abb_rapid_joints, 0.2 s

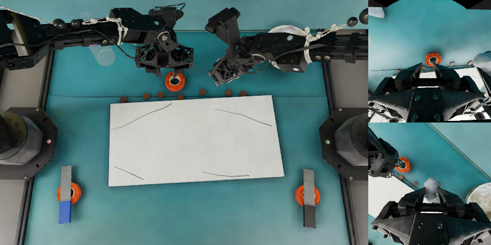R joints -25 8 27 -13 36 34, 206 -107 82, 27 22 -94, 63 -78 0, 35. L joints 28 26 2 -1 60 -59, 206 62 58, 1 -2 -100, -4 -100 2, 34. Camera -172 3 792, 29 1 -96, 0 -100 -1
T_ROB_R: MoveAbsJ [-25.3,8.4,27.3,-12.7,36.4,33.7], vmax, fine, tool0;
T_ROB_R: g_MoveTo 35.3;
T_ROB_L: MoveAbsJ [27.8,25.9,2.1,-0.6,60.3,-59.3], vmax, fine, tool0;
T_ROB_L: g_MoveTo 34.5;

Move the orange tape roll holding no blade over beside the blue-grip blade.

T_ROB_R: g_MoveTo 0.0;
T_ROB_L: MoveAbsJ [27.9,27.0,2.8,-0.6,60.1,-59.2], vmax, fine, tool0;
T_ROB_L: g_MoveTo 35.0;
